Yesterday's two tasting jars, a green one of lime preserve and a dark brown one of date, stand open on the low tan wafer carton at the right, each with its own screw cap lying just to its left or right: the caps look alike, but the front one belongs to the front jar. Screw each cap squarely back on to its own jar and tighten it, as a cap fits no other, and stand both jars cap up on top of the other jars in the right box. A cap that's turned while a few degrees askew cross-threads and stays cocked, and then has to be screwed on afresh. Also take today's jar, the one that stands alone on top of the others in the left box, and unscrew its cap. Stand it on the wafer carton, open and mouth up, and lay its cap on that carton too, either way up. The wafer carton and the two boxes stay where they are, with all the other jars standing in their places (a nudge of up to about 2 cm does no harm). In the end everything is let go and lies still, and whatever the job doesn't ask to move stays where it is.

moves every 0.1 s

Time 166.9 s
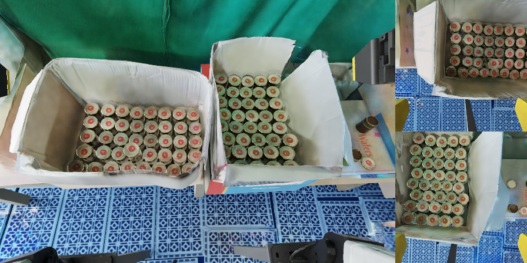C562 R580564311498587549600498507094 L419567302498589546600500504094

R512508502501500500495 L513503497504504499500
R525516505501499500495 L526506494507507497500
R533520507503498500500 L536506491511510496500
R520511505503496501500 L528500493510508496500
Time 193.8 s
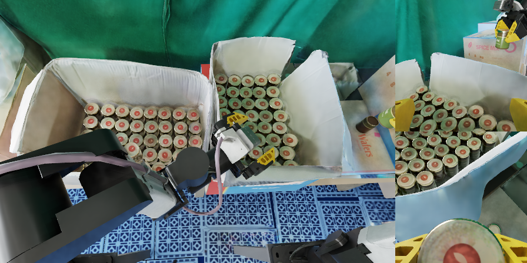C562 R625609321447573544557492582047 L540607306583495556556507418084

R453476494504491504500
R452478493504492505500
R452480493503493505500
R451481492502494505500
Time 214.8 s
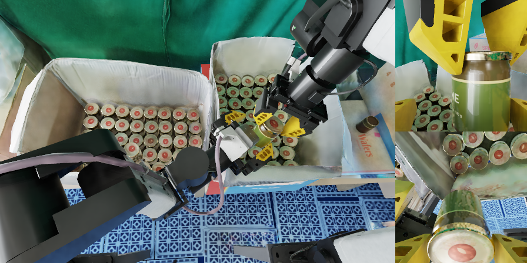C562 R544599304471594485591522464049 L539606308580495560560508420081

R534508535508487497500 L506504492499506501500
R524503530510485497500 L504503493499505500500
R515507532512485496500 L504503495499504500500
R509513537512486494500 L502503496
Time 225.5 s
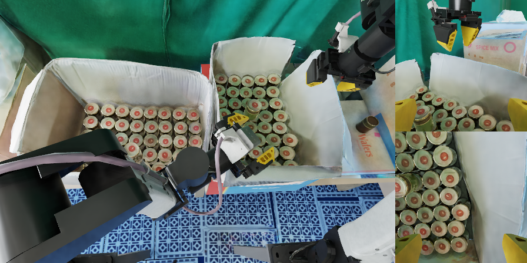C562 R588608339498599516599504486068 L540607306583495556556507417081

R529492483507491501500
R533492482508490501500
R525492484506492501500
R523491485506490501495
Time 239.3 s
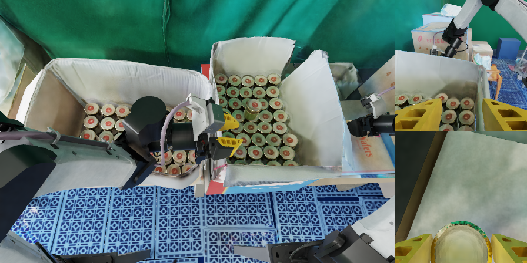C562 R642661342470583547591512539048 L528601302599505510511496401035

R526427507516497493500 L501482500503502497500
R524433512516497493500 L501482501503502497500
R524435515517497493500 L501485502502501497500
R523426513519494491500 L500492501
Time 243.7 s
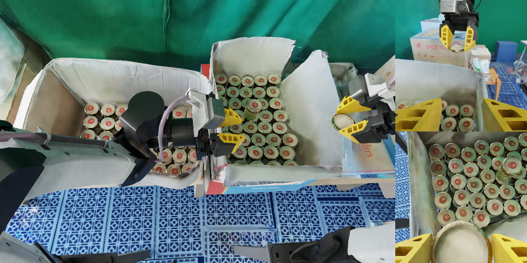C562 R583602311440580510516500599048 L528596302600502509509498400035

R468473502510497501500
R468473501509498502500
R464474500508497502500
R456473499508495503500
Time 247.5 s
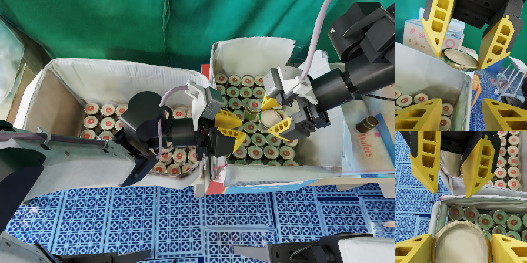C562 R538592306435576497490496599048 L528596302600502509508460409035

R484511490495500499500 L500500500426500493500
R485511491494501498500 L500501500430500494500
R488510491494501498500 L500501500442500495500
R490510491495501498500 L500501500449500495500
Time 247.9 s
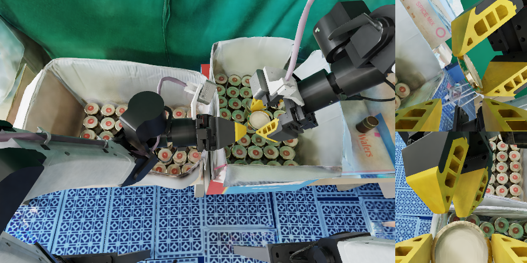C562 R533592305435576496490496599048 L528596302600501509505413451035

R492511492495501498500 L500501501454500496500
R493511492495501498500 L500501501456500496500
R493511492495500498500 L500501500458500497500
R492512491495500498500 L500502500470500498500
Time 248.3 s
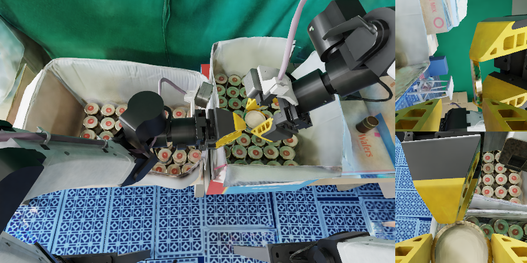C562 R530592305435576497491497600048 L528596302600501509502401490035

R492511490495499498500 L500501500482500499500
R496511492496500498500 L500502500490500499500
R499510493496500498500 L500502500494500500500
R500510493496500498500 L500502500496500500500
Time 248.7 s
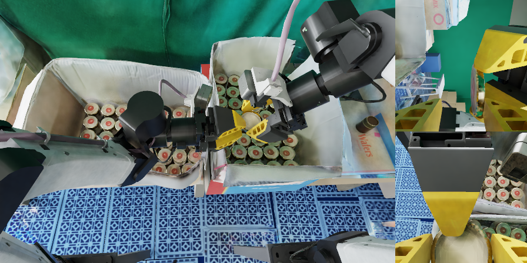C562 R529592305435576496491498600048 L528596302600501509501400501035

R501511493497499498500 L500502500
R501511493497499498500 L500502500499500501466
R501511493497499498500 L500502500499500501466
R500506495 L499507501499500501490
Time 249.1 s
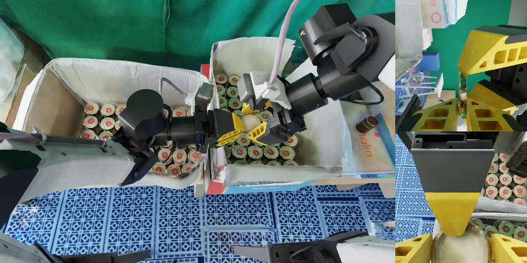C562 R529594304436577495491499600048 L528594302600500507500400500005

R500504496 L499508502
R500504496 L499508502
R499503497 L499507502
R499502497 L499507502
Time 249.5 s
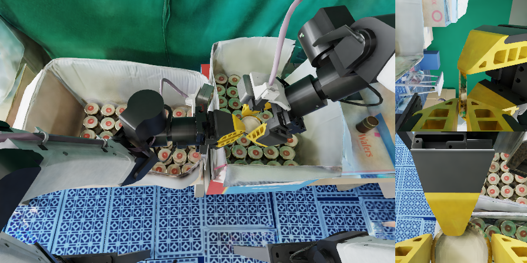C562 R529594304436577495492500600048 L528595302600500507500400501005

R499501498 L499506503
L499505502
L499504502
L499504502
L499504502
L499504502
L499503502
L499503502
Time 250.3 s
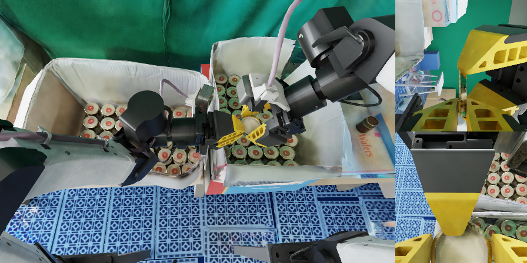C562 R529595304437577495492500600048 L528595302600500506500400500005

L499503502
L499503502
L499503502
L499503502
L499503502
R499499500500499501540 L499503502
R499499500500500501540 L499503502
R501500503500502500523
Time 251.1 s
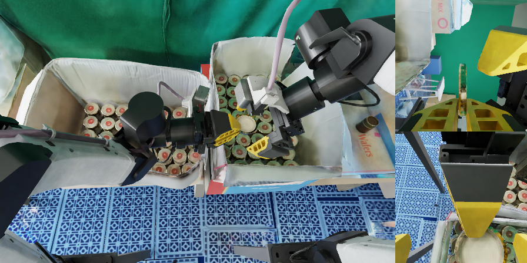C562 R527594302435576492487499599087 L527599305599503512502400504005

R504501505499505498500 L503491492502504499497
R505502505498505498500 L504490491502505499497
R505502504499504498500 L504490491503504498497
R504502504499504498500 L503488493503504498497
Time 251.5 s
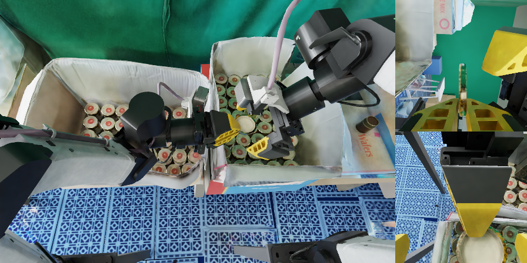C562 R527594302435576492488500599089 L527599305599504512503400505005

R503502503499503498500 L502489495503503498497
R506502503 L502490495503503498497
R509502503 L502493497502502499497
R507501503 L502495498
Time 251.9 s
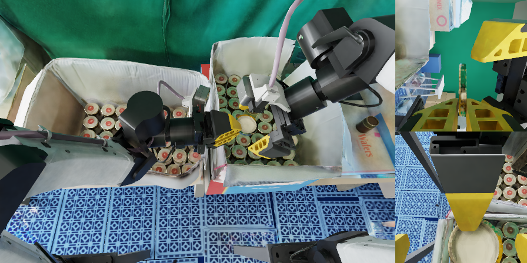C562 R529594303436576494491501600089 L527597303599502510502400504005

R504501502 L501496499524501501497
R502501500 L501497500546500504497
L501498501564500505497
L501498501573500506497
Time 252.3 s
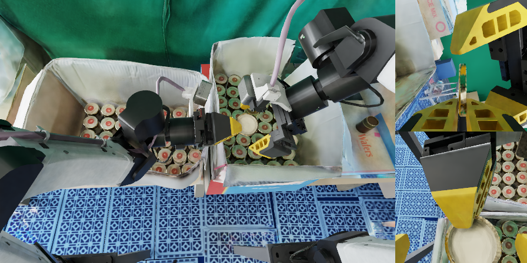C562 R529594303436576494491501600089 L527597303600502509505407465005

L501499501578500507497
L501499501580500507497
L501499501581500507497
L501498501581500507497
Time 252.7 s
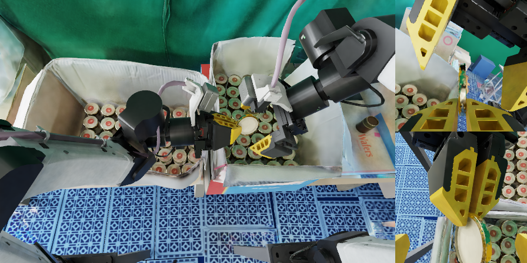C562 R530595303436577494490500600089 L527597303600502509509457410005

L501498501582500507497
L501498501582500507497
L501499501582500507497
L501499501581500507497
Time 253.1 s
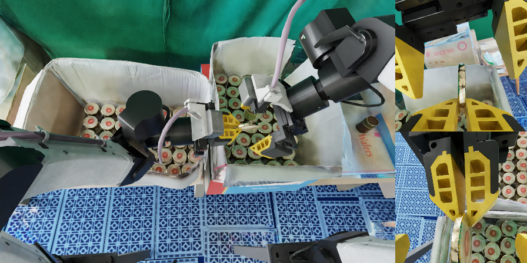C562 R530595303436577494490500600089 L527596303600502509508534406005

L501499501581500507497
L502499501581499507497
L501499501581499507497
L501499501581499507497
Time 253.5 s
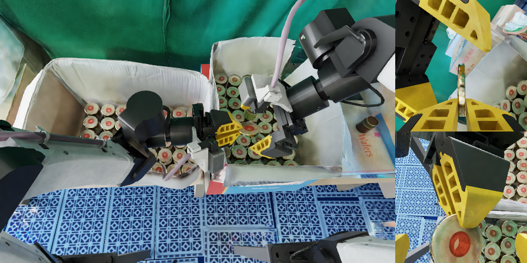C562 R530595303436577494490500600089 L527596302600502509502591458005

L501500502558499505497
L501500502536499503497
L501500502518499502497
L501500502509499501496
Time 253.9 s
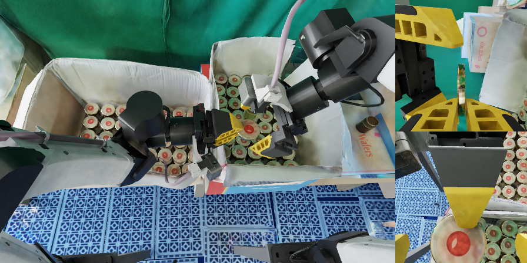C562 R530595303436577494490500600089 L527596302600502509499600496005

L500500502504499500497
hold
hold
hold
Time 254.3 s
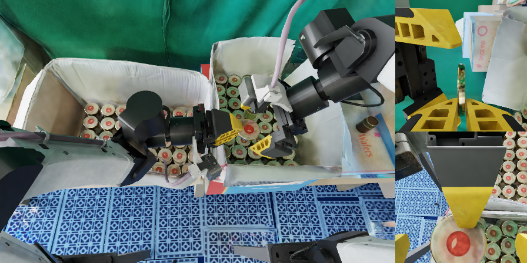C562 R530595303436577494490500600089 L527596302600502509499600499005

hold
R499502499500500500495
R499505498500500500495
R499507496499500500490
R499507495499500499490
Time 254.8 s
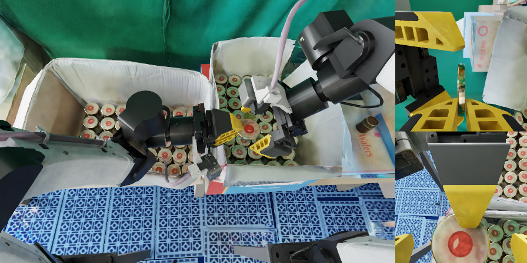C562 R530596302437577493490501600079 L527596302600501509499600499005

R499505496500500500490
R499503498500500500494
R499503498
R499502498
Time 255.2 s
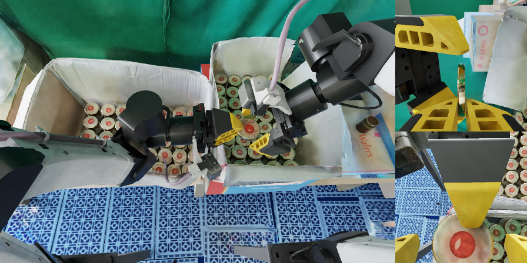C562 R530596302437577492490502600072 L527596302600501509499600499005

R499502498501500500495
R499501498501500500495
R499500498501500500490
R500498499501500500491
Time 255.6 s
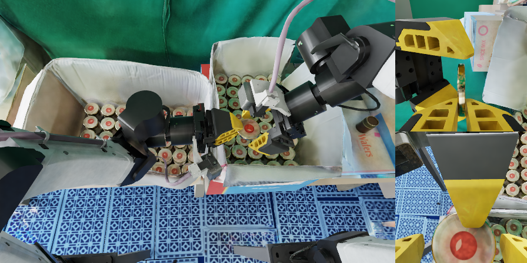C562 R530597302437577493491502600061 L527596302600501509499600499005

R500498499501500500495
hold
hold
hold
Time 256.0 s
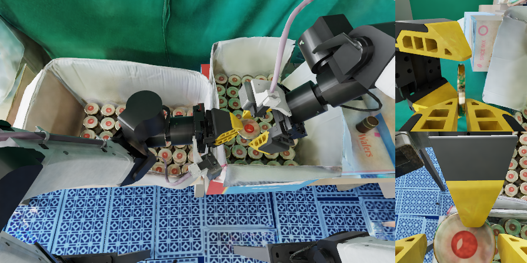C562 R530597302437577493491501600059 L527596302600501509499600498005

R499500500500500500495
R499500500500500500495
R499500500500499500490
R499500499500499500490
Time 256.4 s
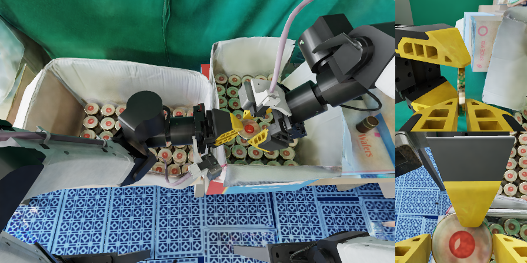C562 R530597302437577494491501600050 L528596302600501509499600498005

R499500499500499500490
R499500498499499500490
R499500498499499500495
R499500499500499501495
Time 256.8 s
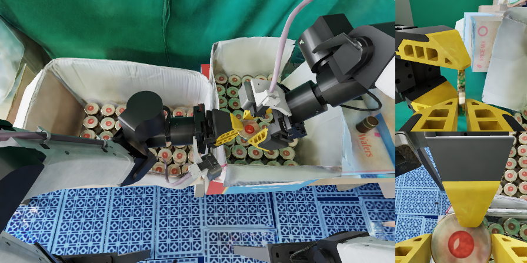C562 R530597302437577494491501600048 L528596302600501509499600498005

R499500500500500501495
R499500499499500501505
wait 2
L500500500500500500530
L500500500500500500530
L500500500500500500519
